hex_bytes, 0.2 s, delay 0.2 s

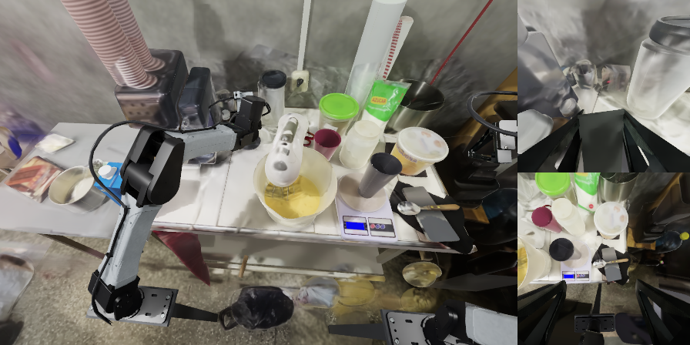R 439 314 259, 4 88 48, 100 0 -9, 98. L -76 508 637, -15 36 92, 99 2 16, 49. Camera 626, -4 81 59, 100 4 0

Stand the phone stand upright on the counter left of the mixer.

8008008008008008000007997B86B47837E48349BE
